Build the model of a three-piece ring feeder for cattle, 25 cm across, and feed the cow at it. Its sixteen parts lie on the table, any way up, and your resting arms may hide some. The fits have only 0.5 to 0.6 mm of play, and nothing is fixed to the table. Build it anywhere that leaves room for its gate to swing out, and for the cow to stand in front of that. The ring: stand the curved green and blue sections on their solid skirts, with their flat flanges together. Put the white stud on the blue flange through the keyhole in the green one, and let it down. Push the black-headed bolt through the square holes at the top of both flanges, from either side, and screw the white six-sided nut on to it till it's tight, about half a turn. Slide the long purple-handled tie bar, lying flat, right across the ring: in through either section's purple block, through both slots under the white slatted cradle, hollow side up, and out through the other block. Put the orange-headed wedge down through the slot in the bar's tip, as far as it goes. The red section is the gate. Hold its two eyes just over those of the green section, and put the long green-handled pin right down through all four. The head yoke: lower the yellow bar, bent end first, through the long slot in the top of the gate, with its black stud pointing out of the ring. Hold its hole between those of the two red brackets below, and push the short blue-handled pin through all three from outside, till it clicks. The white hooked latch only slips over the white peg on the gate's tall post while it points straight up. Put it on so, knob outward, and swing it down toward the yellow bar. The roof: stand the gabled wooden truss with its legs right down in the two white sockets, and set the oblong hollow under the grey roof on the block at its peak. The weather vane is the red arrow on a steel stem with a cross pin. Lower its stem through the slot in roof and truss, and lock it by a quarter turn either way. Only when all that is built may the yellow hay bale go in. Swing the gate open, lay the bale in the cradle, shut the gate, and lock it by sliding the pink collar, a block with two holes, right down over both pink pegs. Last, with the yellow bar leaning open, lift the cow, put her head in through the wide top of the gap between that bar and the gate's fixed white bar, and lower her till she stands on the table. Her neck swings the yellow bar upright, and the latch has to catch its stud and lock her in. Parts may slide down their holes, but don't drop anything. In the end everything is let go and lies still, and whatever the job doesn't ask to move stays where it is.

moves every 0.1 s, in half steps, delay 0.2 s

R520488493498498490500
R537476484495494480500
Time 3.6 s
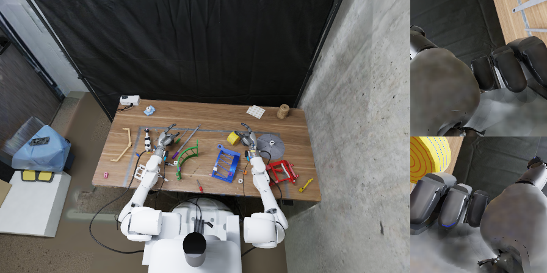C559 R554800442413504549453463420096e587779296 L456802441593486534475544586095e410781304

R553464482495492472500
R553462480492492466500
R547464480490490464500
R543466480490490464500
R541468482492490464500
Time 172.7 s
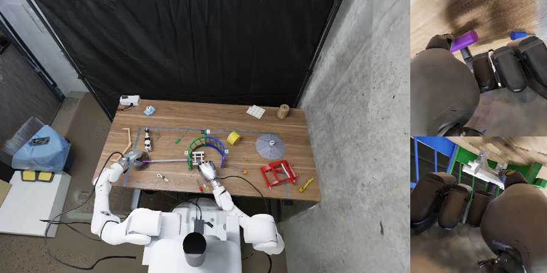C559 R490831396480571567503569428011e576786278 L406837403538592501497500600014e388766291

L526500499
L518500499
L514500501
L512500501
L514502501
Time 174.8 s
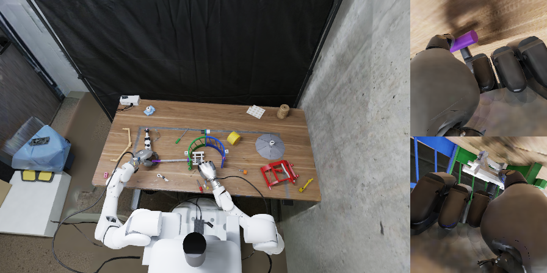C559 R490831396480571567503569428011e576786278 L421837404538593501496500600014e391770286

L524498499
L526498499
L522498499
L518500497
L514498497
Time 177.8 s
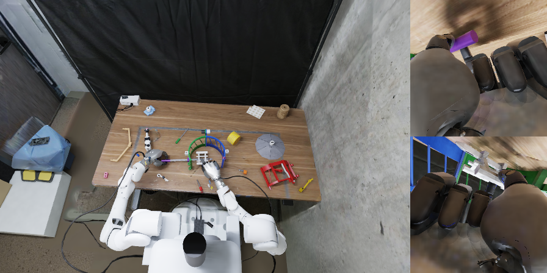C559 R496831397480571567503569428011e580785277 L437837404538592501497500600014e396775284

R506498500 L506502498
hold
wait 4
R504498502 L508504500
R508498502500500498492 L518504501
R512498501 L526502501
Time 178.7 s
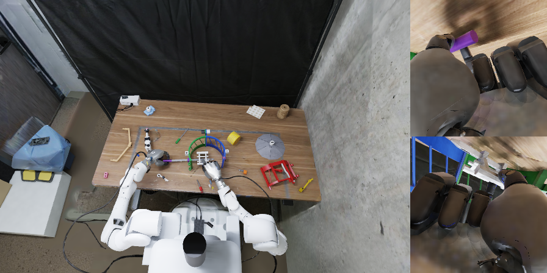C559 R497831396479571567503569428011e581784277 L439837404538592501497500600014e397775283

R514500499 L530500503
R514500499 L532498503
R512500499 L528498503
R508500500 L520498503
R506502500 L516498503
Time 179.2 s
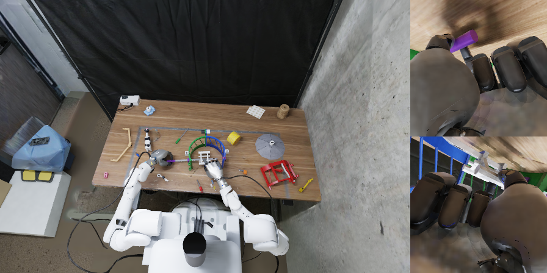C559 R500831397480571567503569428011e583783277 L446838404538592501497501600014e399777283

R506502500 L516498503
R508502500 L516498503
R508502500 L512498501
R508502500 L510498502
R510500502 L512498503
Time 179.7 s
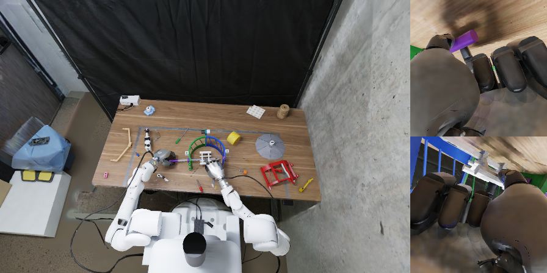C559 R502831397480571567503569428011e584783276 L450838404538592501497501600014e401778283

R508500500 L510498502
R504502500 L506498502
hold
hold
hold
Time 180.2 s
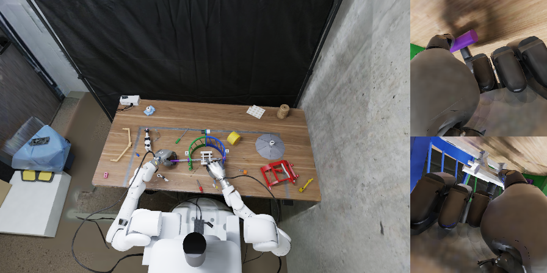C559 R503831397480571567503569428011e585782276 L451838404538592501497501600014e401779283

hold
R500502500500498500492 L508498502502498500490
R500502500500496500492 L514496503
L518498501
L518498503
L512498503
L512498501
L512498501
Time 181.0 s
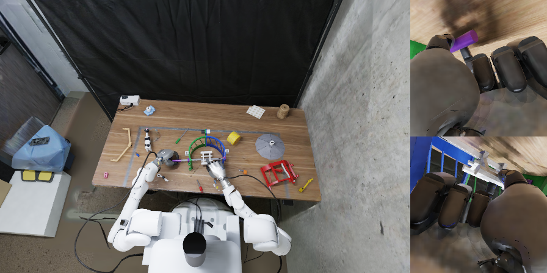C559 R504831397479571567504569428011e585782277 L455837405538592502496500600014e403780283

L514498501
L516498503
L518498503
L512498501
L506498502
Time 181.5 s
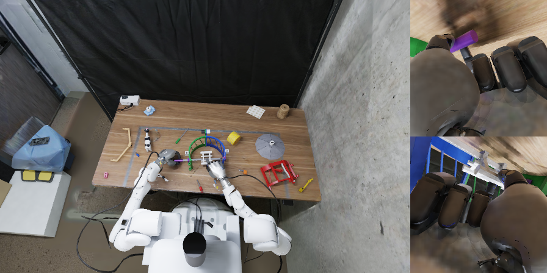C559 R504831397479571567505569428011e585782277 L458837405538592502496500600014e404780283

L502498502
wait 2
L510498502
L518498503
L524498503
L524496501
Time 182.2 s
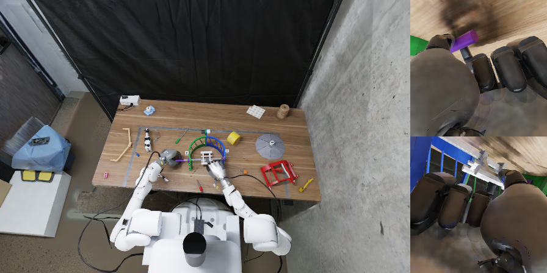C559 R504831397479571567504569428011e585782277 L460838405538593502496500600014e405781283

L520496499
R496500496 L522496499
R496500496 L526496499
R494500496 L528496497
R492500494 L530496497
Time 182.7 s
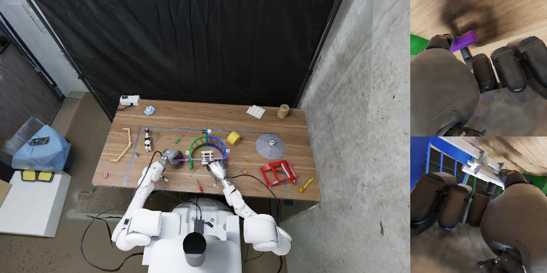C559 R505831398480571567504569428011e585782277 L462838406537593502495500600014e407782284

R492500492 L534496496
R490500492 L530496495
R490500492 L522496495
R490500492 L516496495
R494500496 L514496495
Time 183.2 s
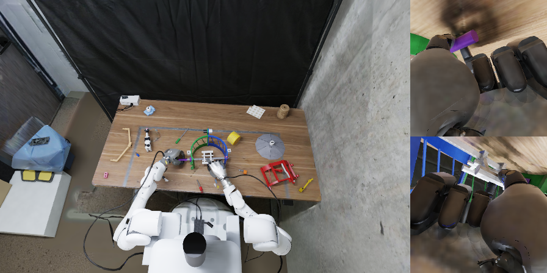C559 R505831397480571567504569428011e585782277 L465838406537593502495500600014e408782284

R496500498 L512496497
L512496497
L510496498
L506498498
L506498498
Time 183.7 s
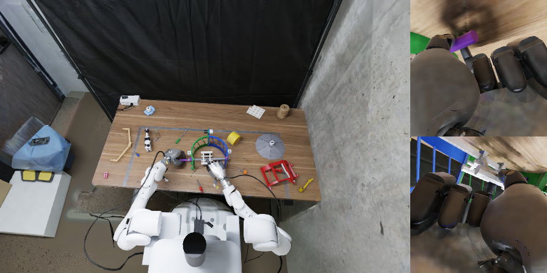C559 R504831397479571567505569428011e585782277 L466837406538593502495500600014e408782284

L504498498
L504498498
L504498498
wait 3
R506500500 L508500500
R512500501498500502492 L514502501500504500490
R510500502 L512502501
R516500503 L506502504
R522502507 L504504504
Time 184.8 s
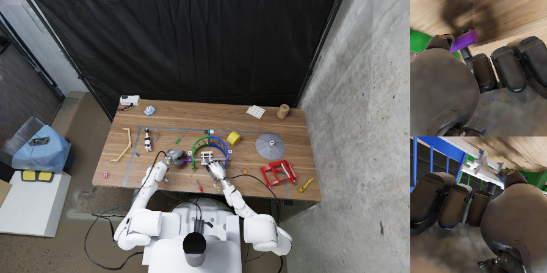C559 R503831396477571566504569427011e586782277 L469837405539592501498500600014e409783285

R520502507 L502504504
R522502507 L500502504
R526502507 L500502506
R524502509 L496504506
R518502509 L492504506
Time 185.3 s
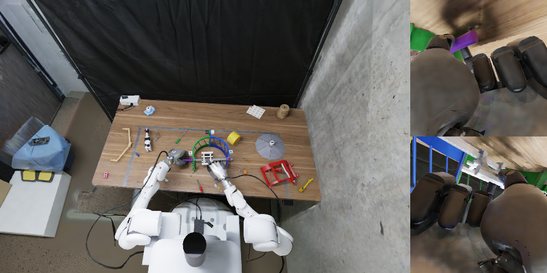C559 R505831396477571566505569427011e587781277 L472837405539592501499500600014e409783286

R516502507 L488504505
R516502507 L488504505
R514502507 L488504505
R512502507 L486504505
R512502507 L488504505
R512502507 L488504505
R508502506 L490504504
R504500502 L492502502
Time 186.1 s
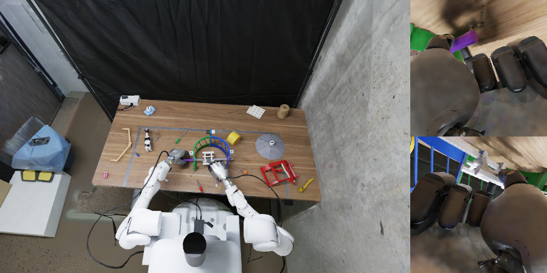C559 R507831397477571566504569427011e588781276 L472837405539592501498500600014e410783286

L492502502
L494502502
L496502500
hold
hold
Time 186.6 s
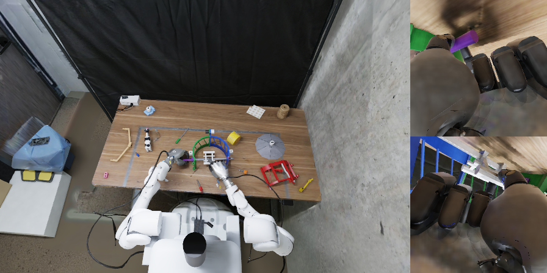C559 R508831397478572566504569427011e588781277 L472837406538592501498500600014e410783286

R498500498500498500528
R498500498500498500528
R498500500500498500520
hold
hold
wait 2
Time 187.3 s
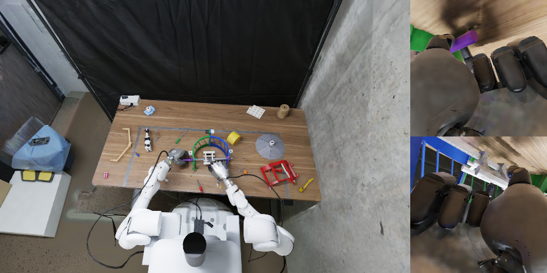C559 R508831397478572566505569427034e589780275 L471837406538592501498500600014e410783286

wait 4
R505478478
R512456457
R519458439494504500511
R525470433488506501511
R525476429486506501506
R537484436484508499500
R550492444480510499500
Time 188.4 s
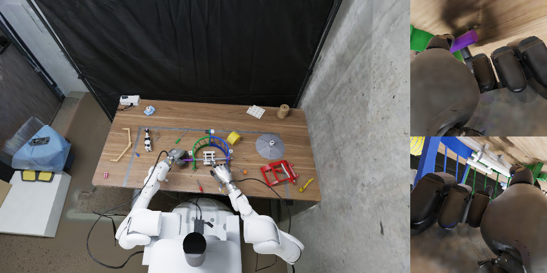C559 R513823384480576562503564423043e597773266 L471837406538592501498500600014e410783286

R554496448478512499500
R560494461478512497500
R567494473476512497500
R565492485480512497500
R566492491480512497500
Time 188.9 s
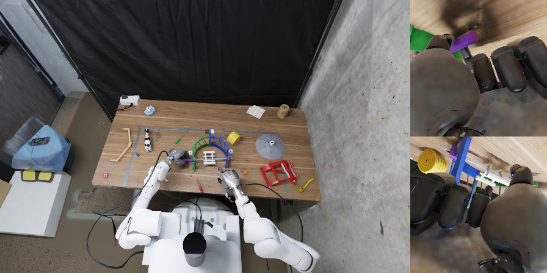C559 R527822374487587547495547412043e606761258 L471837406538592501498500600014e410783286

R570494493476512497500
R562490497480510497500
R562488499480510497500
R570492501478512497500
R568490505480512497500
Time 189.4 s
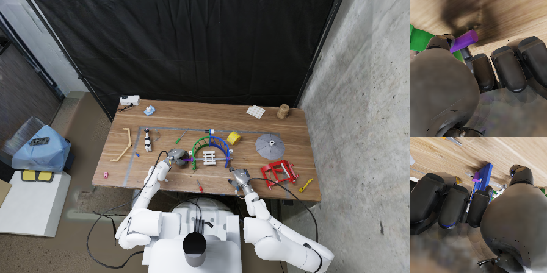C559 R543822372492595530486528405043e614750258 L471837406538592501498500600014e410783286

R567490513482510497500
R569492519480510497500
R573492525480512497500e504494504
R562492541484510497500e501508520
R544494552490508498500
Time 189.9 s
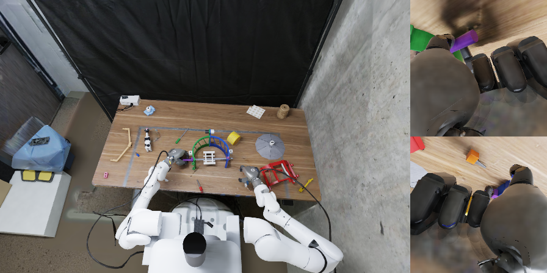C559 R559822374496599510477509403043e618743260 L471837406538592501498500600014e410783286

R532492553494506498500
R524500539492506498500
R513500523
R507508514e492520504
R502518506e490524498
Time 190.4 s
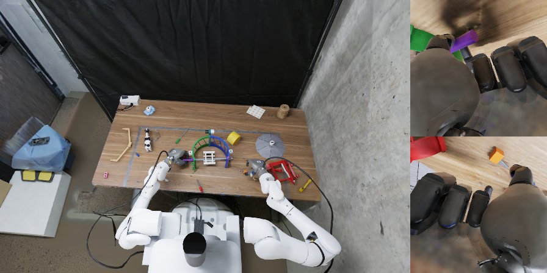C559 R567821384497600503472502404043e618745266 L471837406538592501498500600014e410783286

R502522504
R502518504
R502514506
R502514506498502500500
R500514506
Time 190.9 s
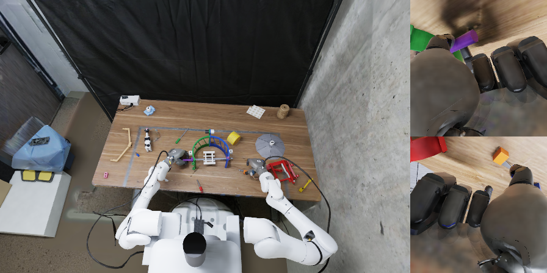C559 R568825385497600502472501404043e617748268 L471837406538592501498500600014e410783286

R500512504
R500508500
Re494510494
hold
hold
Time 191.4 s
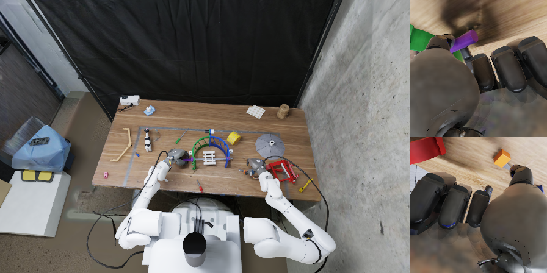C559 R568827386497600502471501404043e616750269 L471837406538592501498500600014e410783286

hold
hold
R502518498498498500500
R500536498
R500542498500498500489
R496536498500496500489
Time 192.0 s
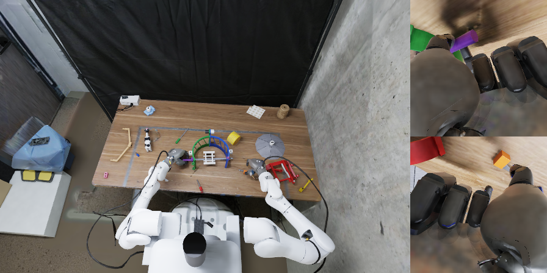C559 R568831386497600501472500404043e616751269 L471837406538592501498500600014e410783286

R498526496
R498520500
R498518500
R496518500
R496514500
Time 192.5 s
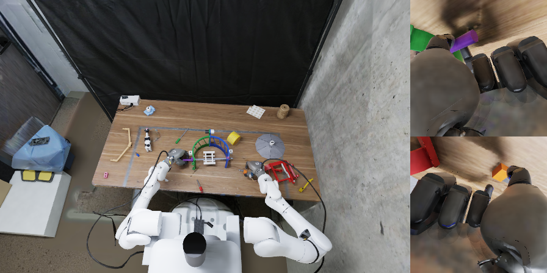C559 R568837385497600501473500404035e614754269 L471837406538592501498500600014e410783286

R496512500
R498514500
R498512500
R498508500500500500466
R498502502500500500466
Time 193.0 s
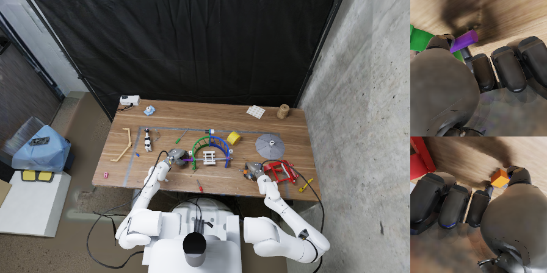C559 R568841385497600501473500404035e613755269 L471837406538592501498500600014e410783286

R498500502500500500482
R498500500500500500482
R498500500500500500482
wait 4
R500494500500496500490
R500488502500490500490
R506490506500478500490
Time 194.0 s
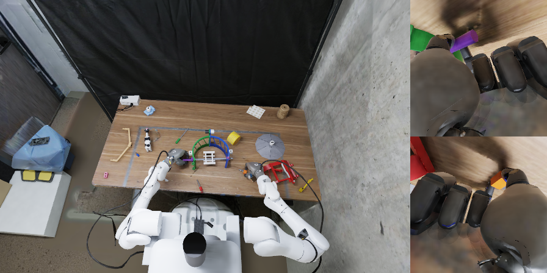C559 R567840385497600501474500403020e614755271 L471837406538592501498500600014e410783286

R512496507500468500490
R519498511500464500490
R519496515502464498490
R519498515502464498490e502500534
R515500513500464500490e496512538
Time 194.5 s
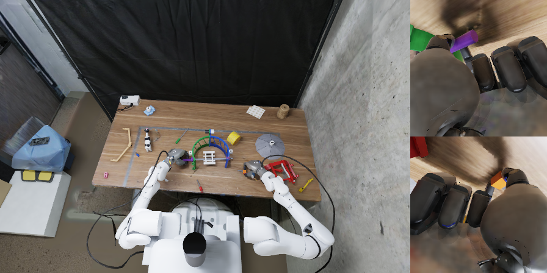C559 R567839386496600499502499400020e617750276 L471837406538592501498500600014e410783286

R515500515500466502490
R515498517502464500490
R513498515502466500490
R511496518500470500490
R509496516500476502490
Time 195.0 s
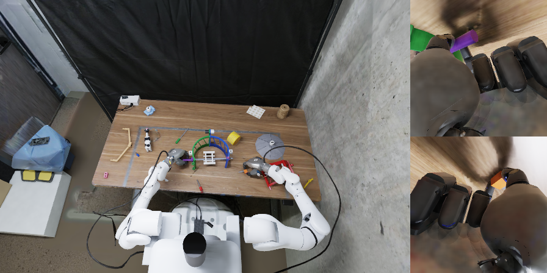C559 R569840387496600498535499406020e615752287 L471837406538592501498500600014e410783286

R507494516500480502490
R505502512502488500490
R502508510502494500490
R500508502
R500502502500500502529
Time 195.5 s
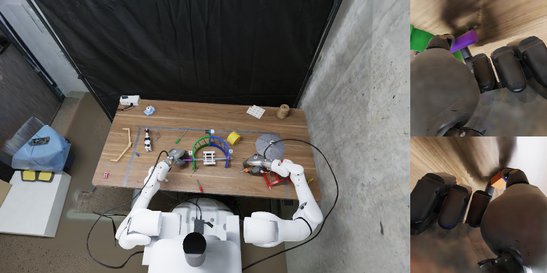C559 R570840389497600498549500413020e613754298 L471837406538592501498500600014e410783286

R500500502500500502529
R500500500500500500522
hold
hold
hold
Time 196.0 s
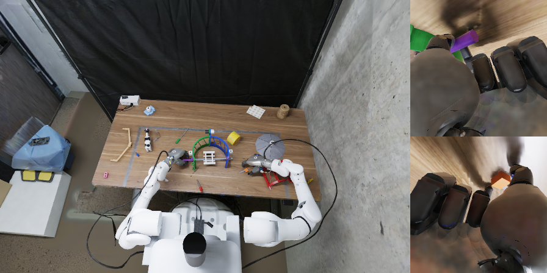C559 R570841390496600498550500413044e612754298 L471837406538592501498500600014e410783286

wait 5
R502476498500502500500
R502452498500506502500
R502460498504520504500
R502482494506532504500
R497498480504534504488
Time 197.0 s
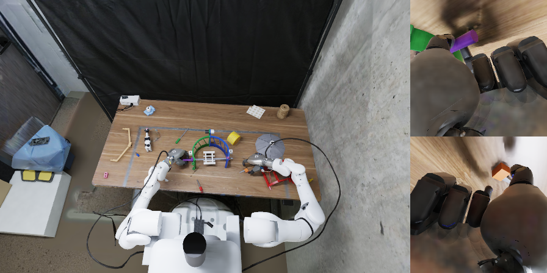C559 R571833391494600500542502409044e615751293 L471837406538592501498500600014e410783286

R495498478504534506488
R495498482504536508494e501500424
R495498482504536508500e492516422
R493496484504536508500
R495492488506536508500
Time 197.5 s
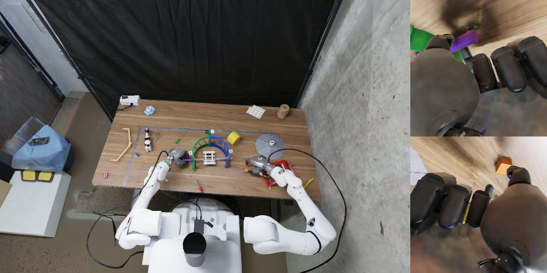C559 R571833389490599507511508401034e617748276 L471837406538592501498500600014e410783286

R493492488506538508500
R493496488506538508500
R491494488506536508500
R492494490506536508500
R490492492506538510500
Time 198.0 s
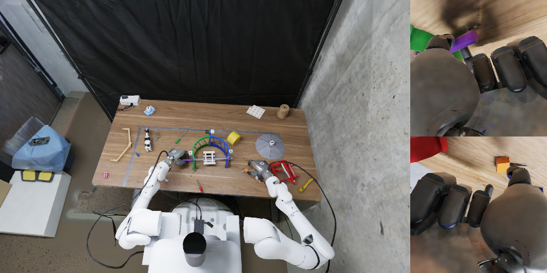C559 R572831387489598516477513404034e612754261 L471837406538592501498500600014e410783286

R488494491506538510500
R487496489506536510500
R488496491506536510500
R488496493506538510500
R486492495506538510500
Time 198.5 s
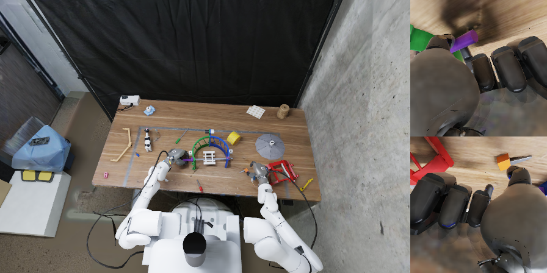C559 R573830385490596525445516418034e601764252 L471837406538592501498500600014e410783286

R484492495506536510500
R486492495506536510500
R486492495506534508500
R486492495506532508500
R486500501506520506500
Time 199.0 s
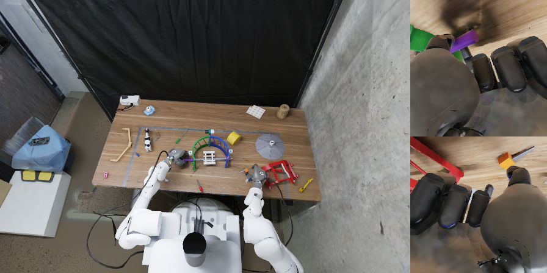C559 R573829382495594532420516442034e587775250 L471837406538592501498500600014e410783286

R488510505504510504500
R494514504502506502500
R494514506500506502500
R496510506
R498504504e480506499
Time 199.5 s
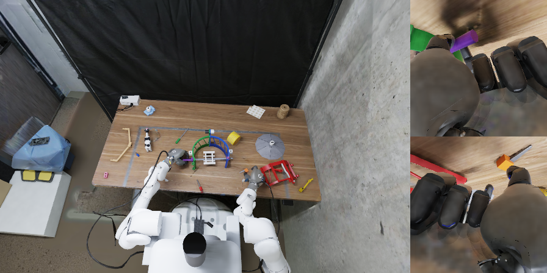C559 R571831382496593535413514452034e577780250 L471837406538592501498500600014e410783286

Re484504495
hold
hold
hold
hold
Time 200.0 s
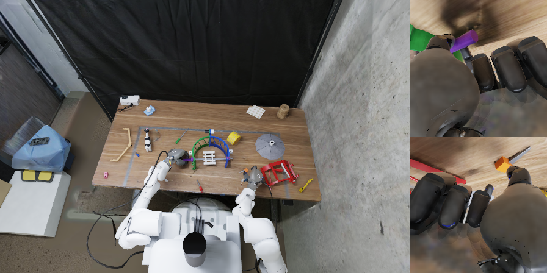C559 R571832383496593535413514452034e574782251 L471837406538592501498500600014e410783286

R498512508502502500500
R495522514
R495524514
R495518512502502502500
R496516510
R496516510
R500510510
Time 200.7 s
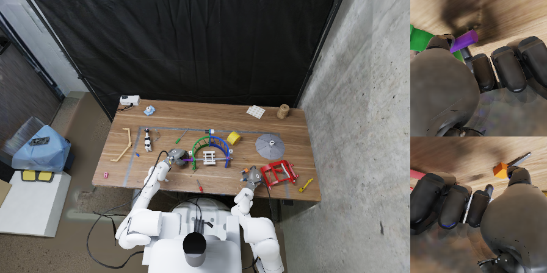C559 R570837385496593537412514454034e571783252 L471837406538592501498500600014e410783286

R500510510
R498512508
R498512508
R500504506500500500467
R500500504500500500467
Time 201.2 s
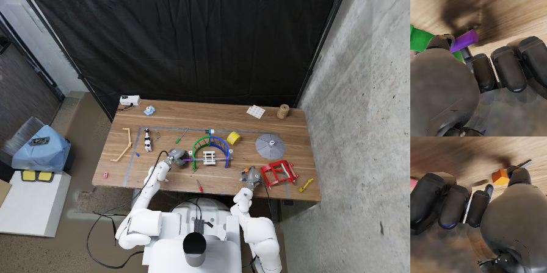C559 R570840387496593537412514454034e570784253 L471837406538592501498500600014e410783286

R498498502500500500485
R498498502500500500485
R498498502500500500485
R498498502
hold
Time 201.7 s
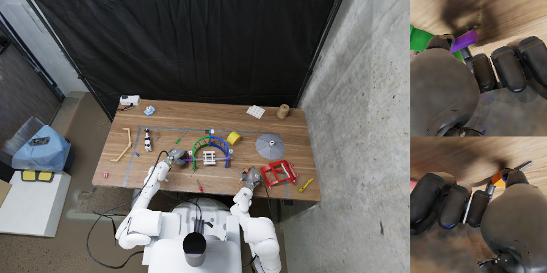C559 R570840387496593536412514454017e571783253 L471837406538592501498500600014e410783286

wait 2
R500484500502496496490
R500468500504490492490
R500470496505482482490
R498482494505476476490
R498490492505472474490
R500492492507472474490
R502494490505474472490
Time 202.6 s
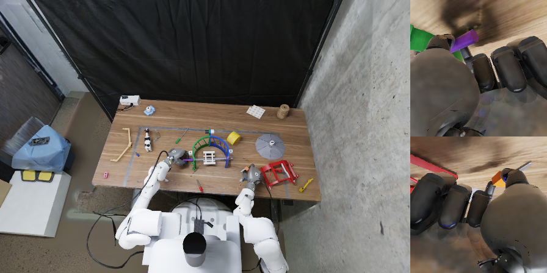C559 R570833388504591541424530442017e579780252 L471837406538592501498500600014e410783286

R504496490505474472490
R502496492505472474490
R504498492505472474490
R508494492507474472490
R506496492507474472490
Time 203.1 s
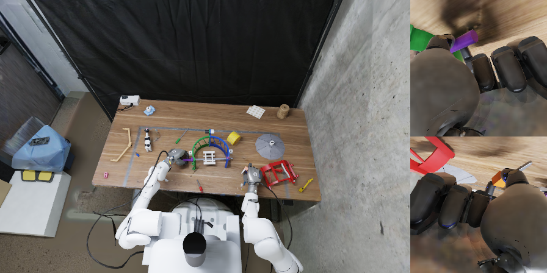C559 R569831387514586549449549429017e591773251 L471837406538592501498500600014e410783286

R504498490505474472490
R506498490505474472490
R506496490507474472490
R506498490505474472490
R506500490505472474490
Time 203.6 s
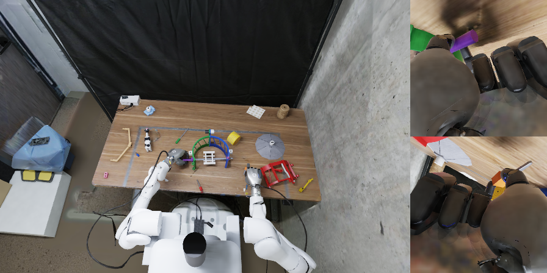C559 R569828385522578559480563425017e602765253 L471837406538592501498500600014e410783286

R506498490507472474490
R508500490507474472490
R506500490505474472490
R506500490505474472490
R506498490507474472490
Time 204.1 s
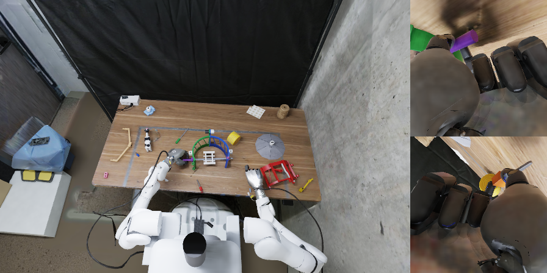C559 R569827383524568569514568428017e610756257 L471837406538592501498500600014e410783286

R506500490507474474490
R506500490505472474490
R506500490505472472490
R506500490507474472490
R505500488507474472490e510478508
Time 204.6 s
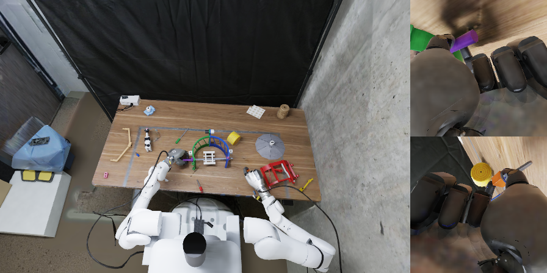C559 R569826381522558578546565439017e616748262 L471837406538592501498500600014e410783286

R505502488505474472490e508480504
R510500492505476474490
R508498492507474474490
R506502490507472474490
R506504490507474474490e502490500
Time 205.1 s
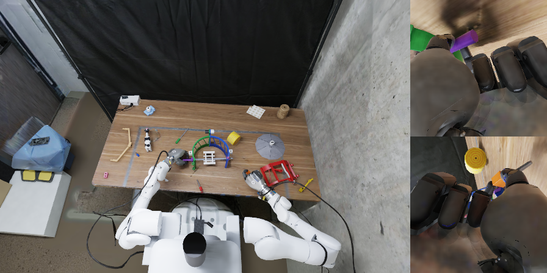C559 R569826378515549586573553457017e619742265 L471837406538592501498500600014e410783286

R506506492507474472490e500498492
R510504494507476474490
R510504498507476474490
R506510498507474474490
R504510500507474474490e498508500
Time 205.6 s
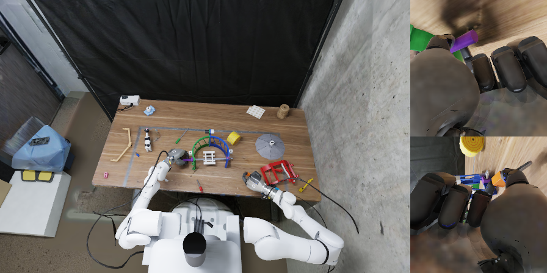C559 R569827376504541591591535480017e620739267 L471837406538592501498500600014e410783286

R504512500507474474490e496514494
R508506506507478476490
R506506508507478476490
R504510504505480478490e496514502
R502512500505482482490e494522494
